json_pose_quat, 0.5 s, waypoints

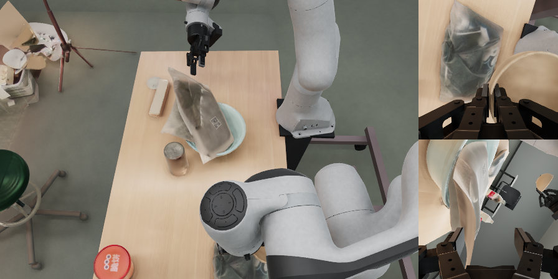R 375 -322 192, -4 97 -22, -50 17 85, 56. L 214 311 298, -22 -6 -97, -94 -26 23, 5. Camera 300 485 1053, 2 -51 -86, -100 -4 0
{"right": {"position": [0.375, -0.322, 0.192], "rotation": [0.144, -0.216, 0.752, 0.606], "gripper": 0.056}, "left": {"position": [0.214, 0.311, 0.298], "rotation": [0.092, 0.792, -0.600, -0.071], "gripper": 0.005}}

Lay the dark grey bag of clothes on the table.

{"right": {"position": [0.386, -0.319, 0.159], "rotation": [0.151, -0.222, 0.760, 0.592]}, "left": {"rotation": [0.092, 0.791, -0.600, -0.071], "gripper": 0.000}}
